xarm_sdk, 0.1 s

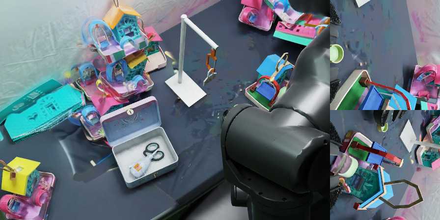R 55 -251 97, 87 15 -47, 31 -91 28, 30. L 199 -86 34, 67 -61 -42, -67 -74 0, 45. Camera -22 469 1084, 33 -33 -89, -70 -71 0
right.set_servo_cartesian([54.5, -251.1, 96.8, 149.4, -57.2, 45.1])
right.set_gripper_position(308)
left.set_servo_cartesian([199.3, -85.7, 34.2, -180.0, -65.2, -42.3])
left.set_gripper_position(464)

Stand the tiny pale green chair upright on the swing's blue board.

right.set_servo_cartesian([54.8, -251.0, 96.7, 149.3, -57.2, 45.2])
right.set_gripper_position(306)
left.set_servo_cartesian([201.4, -89.0, 26.0, -179.7, -65.2, -42.7])
left.set_gripper_position(474)
